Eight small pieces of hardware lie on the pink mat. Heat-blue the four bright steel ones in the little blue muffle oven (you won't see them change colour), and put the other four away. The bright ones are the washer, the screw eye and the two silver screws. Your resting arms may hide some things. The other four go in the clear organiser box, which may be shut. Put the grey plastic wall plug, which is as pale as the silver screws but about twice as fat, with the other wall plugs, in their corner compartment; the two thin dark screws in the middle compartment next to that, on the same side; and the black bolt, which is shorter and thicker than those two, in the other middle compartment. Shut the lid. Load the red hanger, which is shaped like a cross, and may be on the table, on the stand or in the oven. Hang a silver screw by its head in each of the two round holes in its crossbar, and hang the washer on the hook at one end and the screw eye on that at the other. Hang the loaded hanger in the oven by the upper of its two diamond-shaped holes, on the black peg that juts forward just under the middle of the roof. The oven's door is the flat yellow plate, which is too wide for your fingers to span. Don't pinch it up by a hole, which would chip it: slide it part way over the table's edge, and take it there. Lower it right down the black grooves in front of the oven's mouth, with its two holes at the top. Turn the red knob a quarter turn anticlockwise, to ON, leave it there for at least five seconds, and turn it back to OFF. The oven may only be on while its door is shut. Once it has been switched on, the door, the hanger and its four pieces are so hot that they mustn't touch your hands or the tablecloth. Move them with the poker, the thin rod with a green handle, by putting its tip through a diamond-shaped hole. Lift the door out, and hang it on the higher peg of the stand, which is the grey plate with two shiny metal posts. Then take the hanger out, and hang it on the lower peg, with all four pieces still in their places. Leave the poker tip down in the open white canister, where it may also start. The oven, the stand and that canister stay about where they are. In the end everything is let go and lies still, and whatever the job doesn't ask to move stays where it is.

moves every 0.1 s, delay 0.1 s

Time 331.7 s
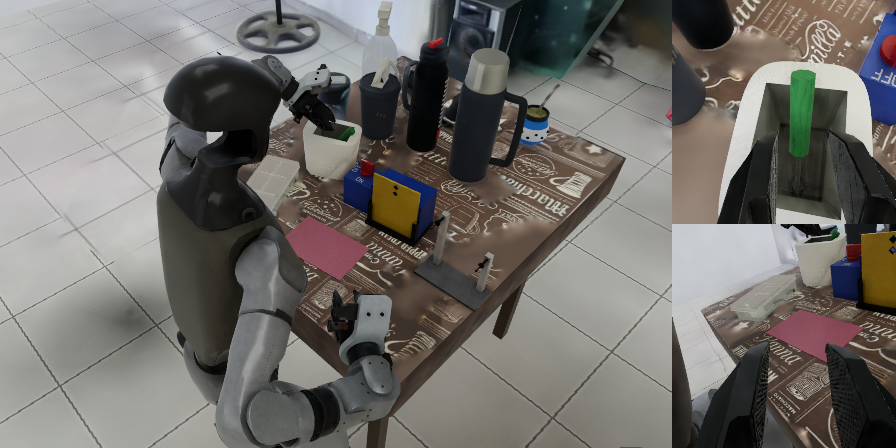C545 R501680394480505598595526518027e475656329 L499685512574567493483508402026e436648480

L501496500
L501496500
L500496500
L501496500
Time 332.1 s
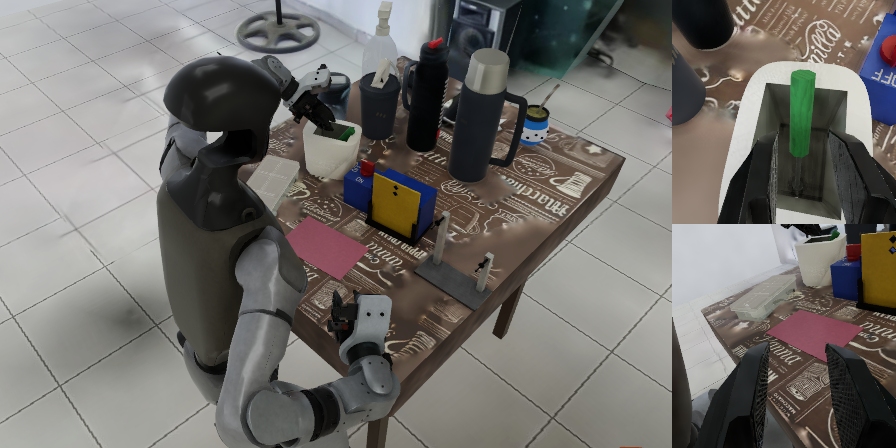C545 R501680394480505598595526518027e475656329 L499685512574567493483508402026e436648480

L501496500
L500496500
L501496500
L501496500
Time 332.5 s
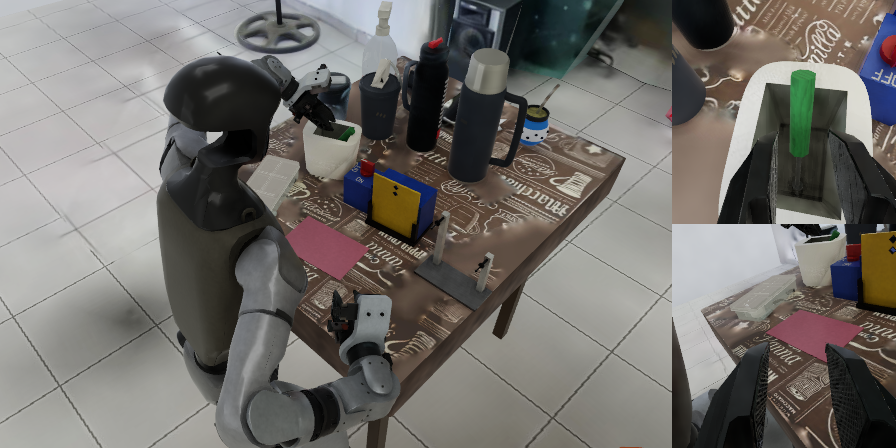C545 R501680394480505598595526518027e475656329 L499685512574567493483508402026e436648480

L500496500
L502497500501500500500
L504499500
L504500500501500502500
L504502500
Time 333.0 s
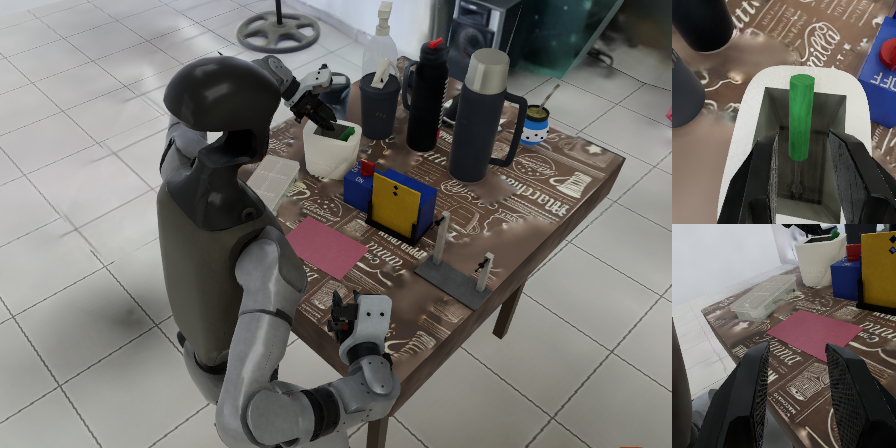C545 R501680394480505598595526518027e475656329 L500685511574567492483507402026e436648480

L503502501501499503500
L503502501
L503502501501500503500
L502501501
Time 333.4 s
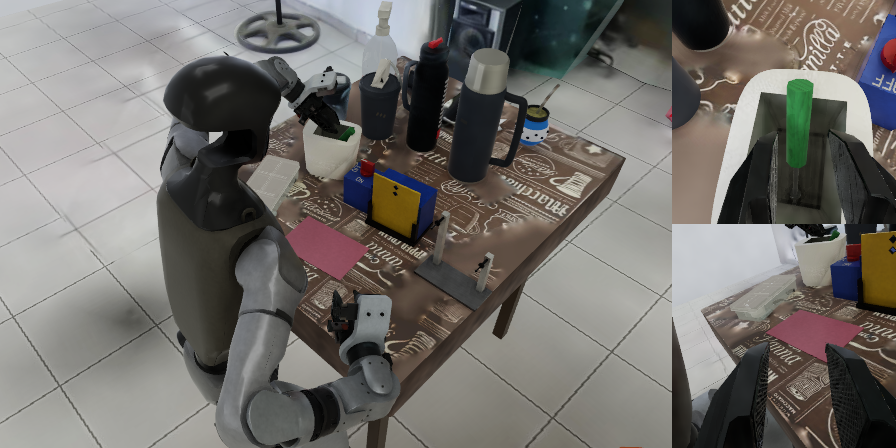C545 R501680394480505598595526518027e475656329 L502686511572569493483507402026e438649480

L502501501
L502502501501499502500
L503502501
L503501501501500502500
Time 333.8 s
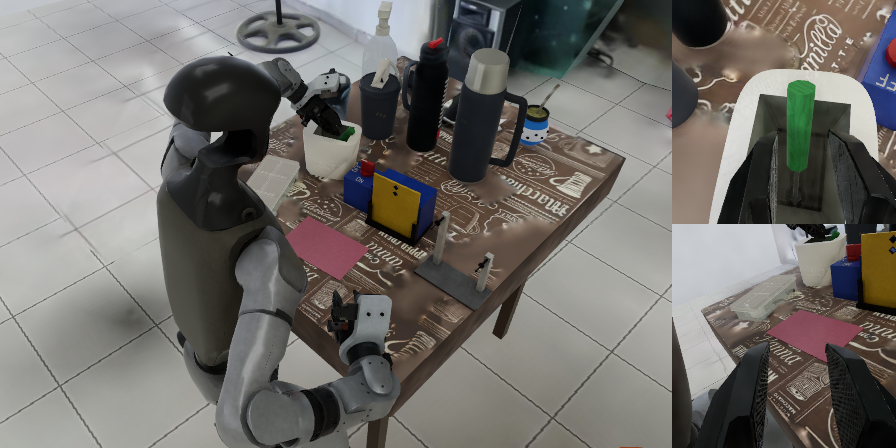C545 R501680394480505598595526518027e475656329 L503687511570571493483507402026e440649480

L503501501
L503501501
L502501501
L503501500
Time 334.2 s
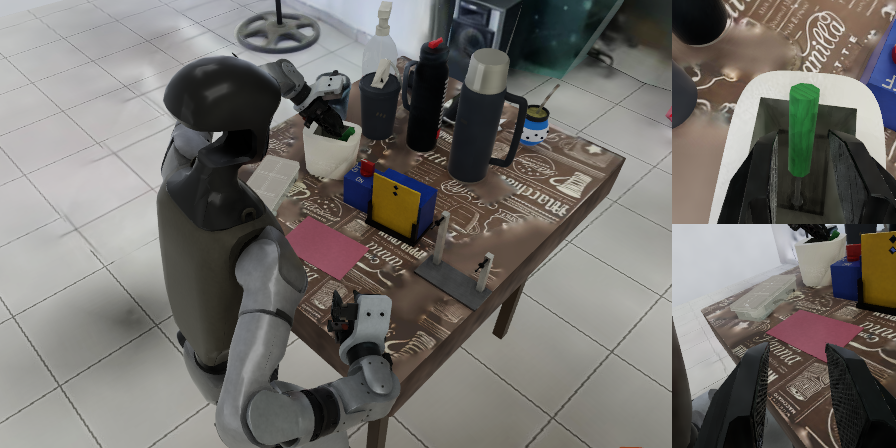C545 R501680394480505598595526518027e475656329 L504689511569572493483507402026e441649480

L503501500
L503501500
L503502501
L503502501
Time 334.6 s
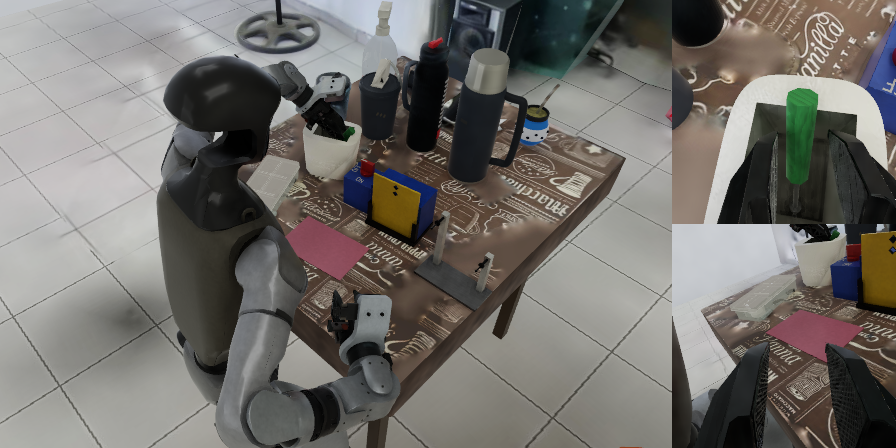C545 R501680394480505598595526518027e475656329 L505690510569572493483507402026e442650480

L503502501
L502502502
L503502501
L503502501
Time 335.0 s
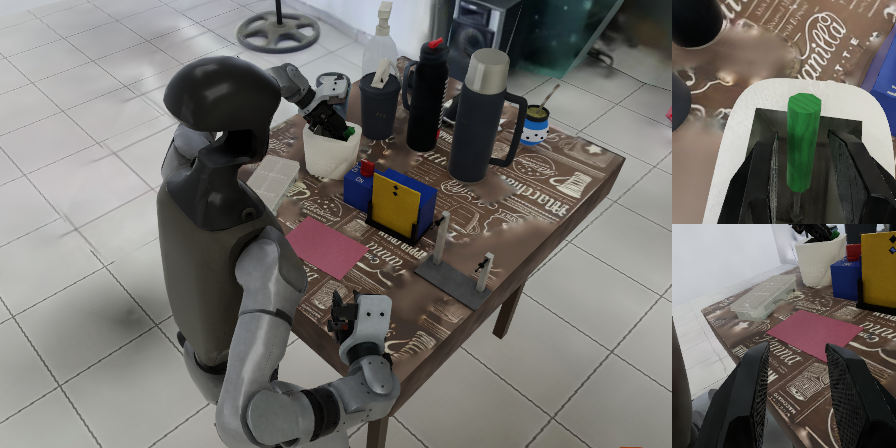C545 R501680394480505598595526518027e475656329 L506691510569572493483507402026e444651480

L503501501
hold
hold
L501498500
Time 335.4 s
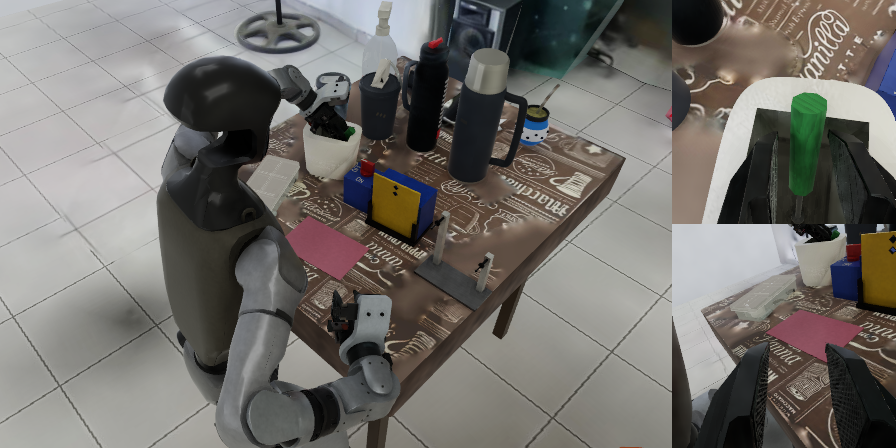C545 R501680394480505598595526518027e475656329 L507692511569572494484507402026e445651479

L501498499
L501498499
L501498500
hold
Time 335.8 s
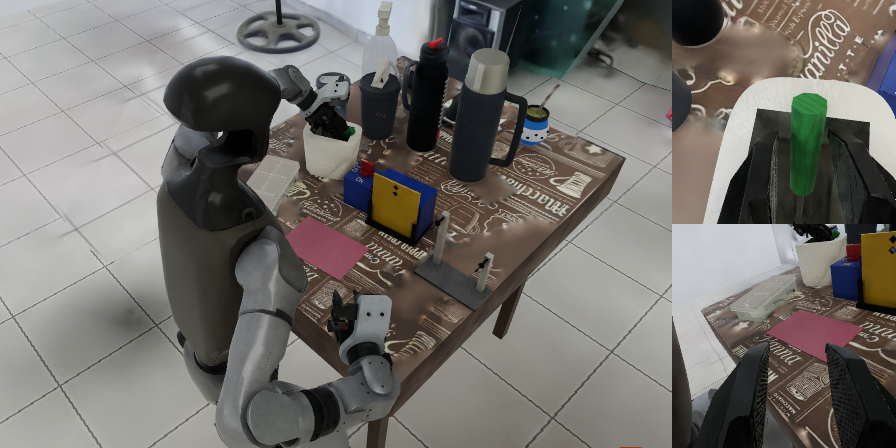C545 R501680394480505598595526518027e475656329 L507692511569572494483507402026e445651479

hold
hold
L501498500
hold
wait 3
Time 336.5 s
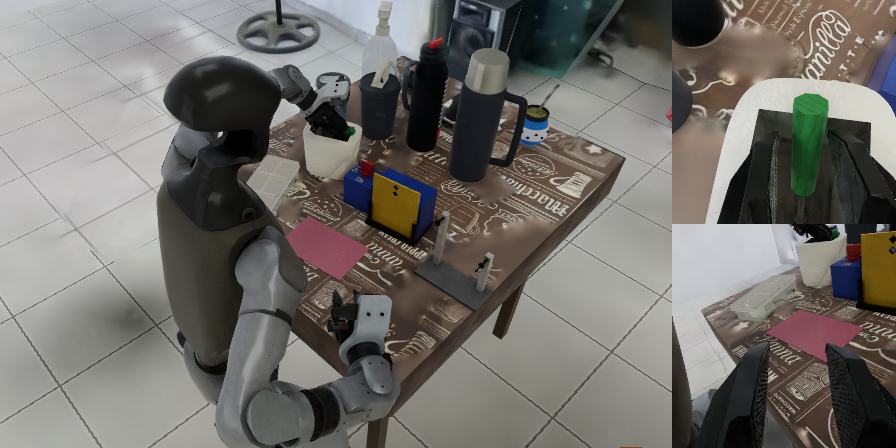C545 R501680394480505598595526518027e475656329 L507692511569572494483508402026e445651479

L500499499501500500474
L500499499501500500474
L500500500500500501484
L499501501499499501484
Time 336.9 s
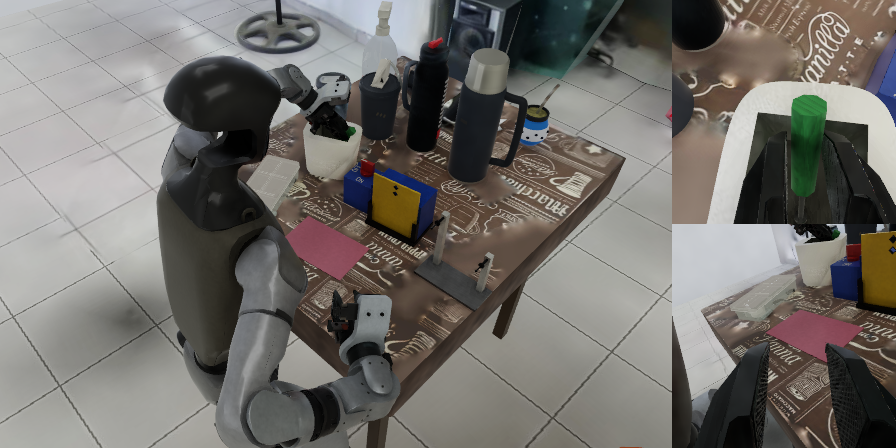C545 R501680394480505598595526518027e475656329 L507691511569572494483509402016e445651480

L499501501500499501484
hold
L498501500
L501494499
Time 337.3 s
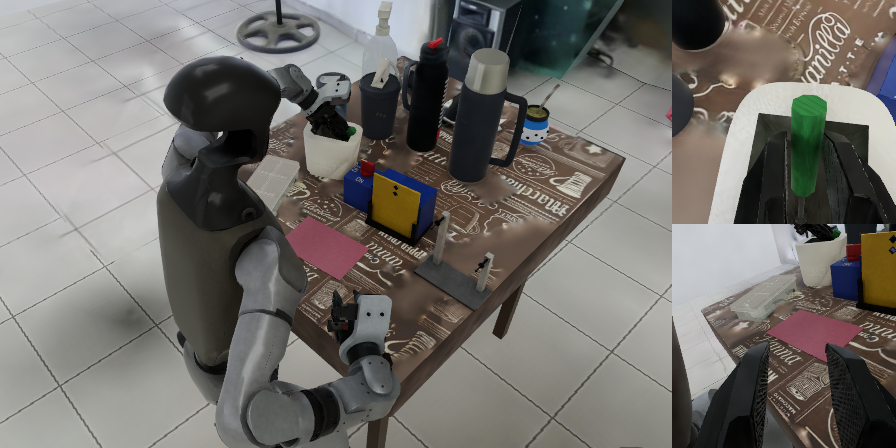C545 R501680394480505598595526518027e475656329 L507691511569572494483509402016e445651479

L503487499
L506480499
L506479499
L506474498
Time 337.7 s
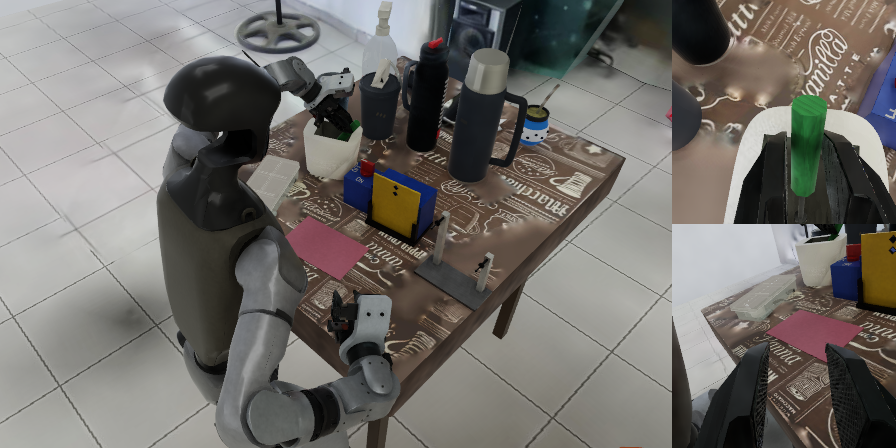C545 R501680394480505598595526518027e475656329 L510685510569572495482509402016e446648479

L506470497
L505466498
L505466498
L504468499
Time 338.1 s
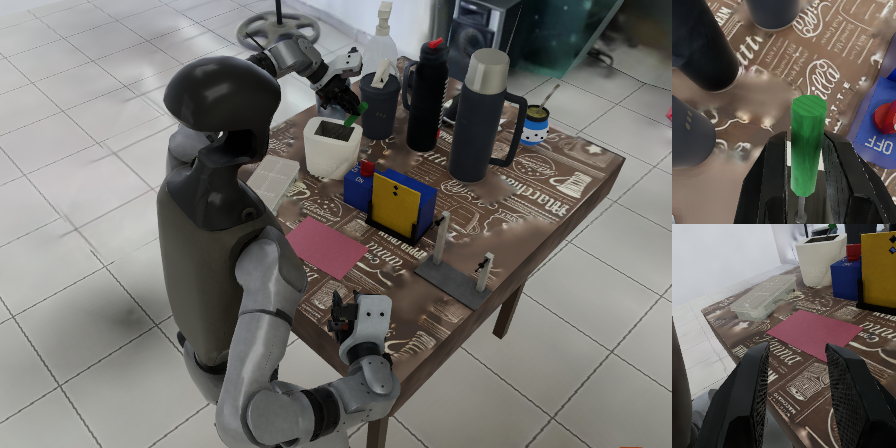C545 R501680394480505598595526518027e475656329 L514672508570572494482510402016e450642478

L503470500499498502490
L500477501499498502490
L499483502499498502490
L498493502499498502490
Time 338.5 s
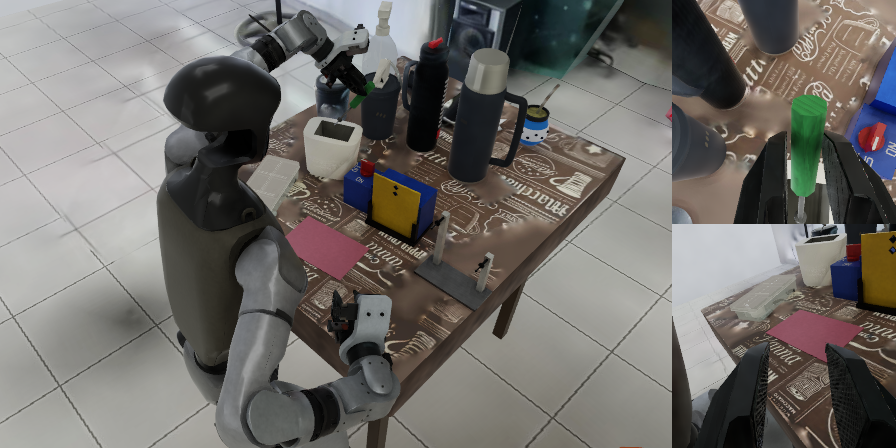C545 R501680394480505598595526518027e475656329 L516660507570571494482509402016e455636476

L498499503
L497502502
L498502501
hold
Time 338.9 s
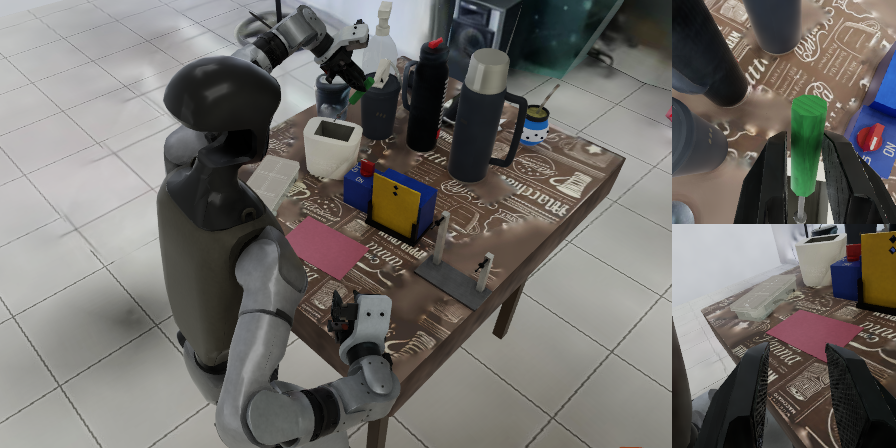C545 R501680394480505598595526518027e475656329 L516659508569572494483508402016e457635475

L499502500
L499502501
L498502501
L498502501
L499502501
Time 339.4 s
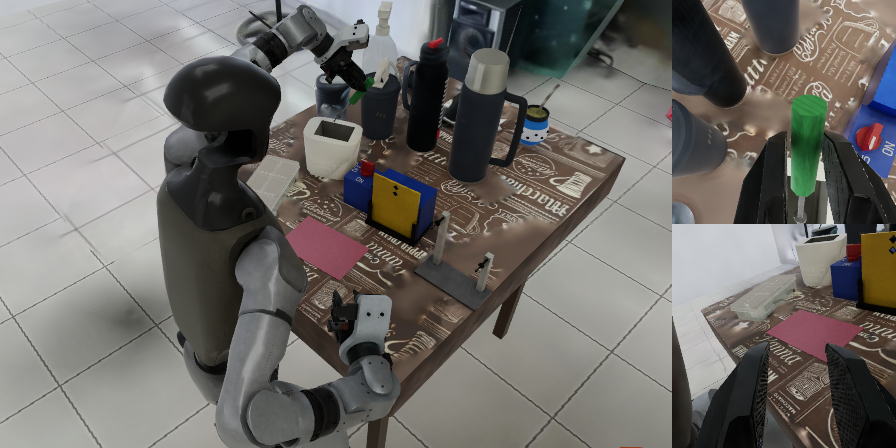C545 R501680394480505598595526518027e475656329 L516659508569572494483508402016e457635475

L499502501
L499502501
L499502501
L499502501
